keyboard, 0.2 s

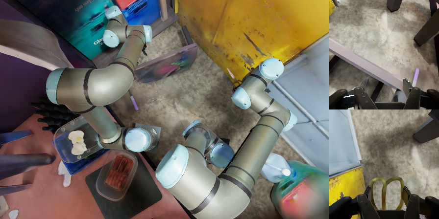R 321 930 214, 0 100 1, -88 0 -47, 60. L -235 1034 443, 26 89 -37, -67 -12 -74, 68. Camera 1391, -8 99 11, 100 9 0

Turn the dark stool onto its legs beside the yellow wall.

R> x10 L> d12 f1 w2 i1 q5 j2 x1
